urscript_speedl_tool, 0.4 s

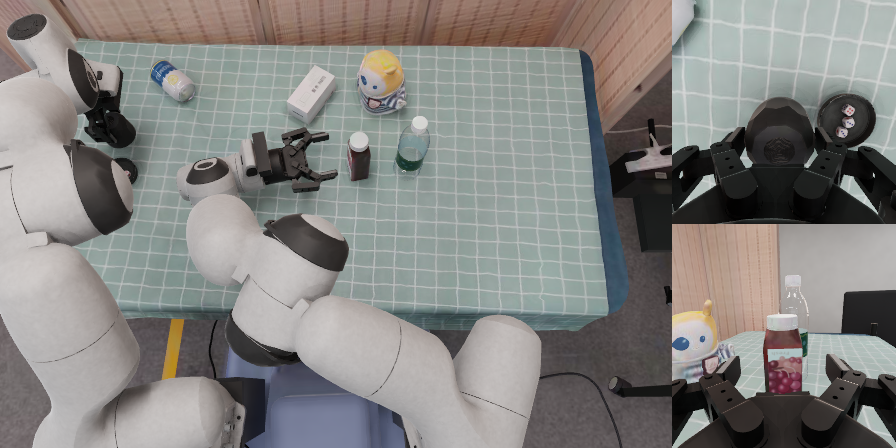R -26 952 485, 98 -1 21, 21 0 -98, 85. L -545 989 586, 0 100 0, 4 0 -100, 69. Camera 1071, -1 95 32, 100 1 0

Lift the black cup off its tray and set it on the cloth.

speedl(in_tool([0.000, 0.000, 0.000, 0.00, 0.00, 0.00]), a=5) # right
rq_move(0) # right
speedl(in_tool([-0.001, -0.078, 0.020, 0.00, 0.00, 0.00]), a=5) # left
rq_move(168) # left
